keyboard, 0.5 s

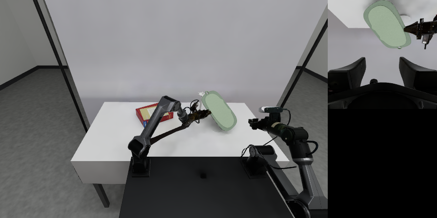R 477 509 607, -2 46 89, -100 -1 -2, 59. L 334 684 913, 86 12 50, -37 81 45, 5. Camera 833, 0 58 81, 100 0 0

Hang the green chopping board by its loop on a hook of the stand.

L> f1 w1 x5
